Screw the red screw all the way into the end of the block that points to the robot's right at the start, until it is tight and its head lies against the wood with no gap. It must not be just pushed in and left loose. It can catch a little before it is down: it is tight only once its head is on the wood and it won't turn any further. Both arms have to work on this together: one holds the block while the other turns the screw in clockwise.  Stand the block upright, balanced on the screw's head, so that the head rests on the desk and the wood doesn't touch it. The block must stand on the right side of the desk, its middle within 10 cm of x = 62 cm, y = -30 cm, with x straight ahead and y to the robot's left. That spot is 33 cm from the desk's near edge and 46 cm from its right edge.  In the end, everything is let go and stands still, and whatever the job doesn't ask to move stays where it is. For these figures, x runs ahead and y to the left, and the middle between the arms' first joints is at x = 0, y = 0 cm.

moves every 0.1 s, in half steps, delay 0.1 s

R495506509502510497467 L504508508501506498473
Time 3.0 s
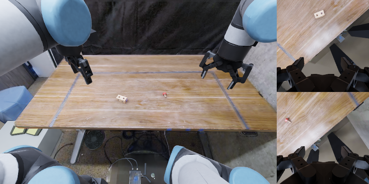C547 R572584340500600498574499433085 L448581345500600501572501431085

R491514521503520492467 L507516513504512495473
R478532547507548485467 L517538534506530489473
R467550571510572477468 L524558550510544485490
R456566590514594470483 L532576566512558479486
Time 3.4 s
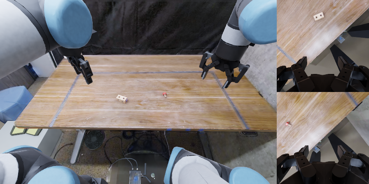C547 R571586344504600500565497424054 L449584348503600504567501426058

R449576605517610465500 L535590574514568476500
R443588613516618461500 L537600578513570474500
R441596616512622459500 L537608578513572474500
R438604619506624457500 L536616577511570473500
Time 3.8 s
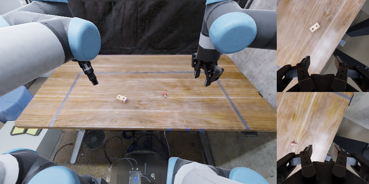C547 R565595356519598501525496403052 L454594357514599507544500410058

R437612621501626454500 L537622576508570473500
R436618623495628452500 L535626574507568472500
R436624623490630451500 L535628571504568473500
R434630621483630453500 L532630569501566473500
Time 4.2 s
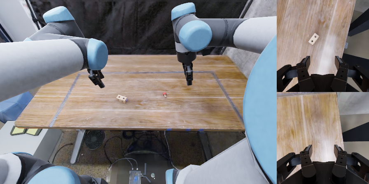C547 R558607371533593486473495404052 L459608367527596505516500401058

R434636621478630454500 L532630566500564472500
R432640620471628459500 L532630566497562472500
R432642617465626464500 L532630566496560473500
R433640613462622470500 L531628563494558475500
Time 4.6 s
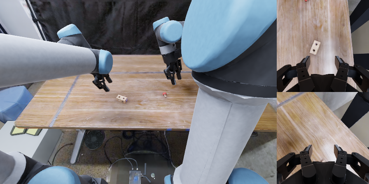C547 R551623386533585459426496433052 L463623375538592495488500401058

R436638610462620474500 L530626562494558475500
R447616588466600478500 L524606550496548479500
R458596572472582483500 L519588541495538483500
R472564544480554489500 L510560526497526488500
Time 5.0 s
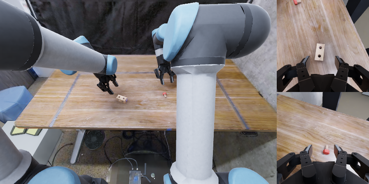C547 R543638399516575435404498474052 L466637382545588484466500406058

R484540526488534493500 L506538515498516493500
R493522512492518497500 L502522507498508496500
R496512505496510499500 L499512502
R499508502 L498508499
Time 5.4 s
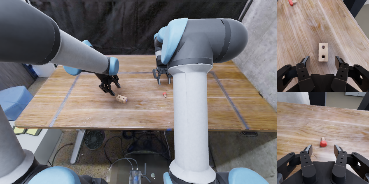C547 R541642402509571430401500487052 L467641384546587481460501408058

R498506499 L498504499
R500504497 L498504499
L498502499
hold
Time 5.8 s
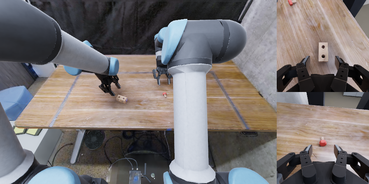C547 R541643402508571430401500489052 L467641384546587480460500408058

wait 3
R502510491500496500500 L505510497
R501520483500492500500 L511522493
R503538467500488500500 L522546489
R503554454501484498500 L531566484
R504558450501484498488 L535574482500500500488
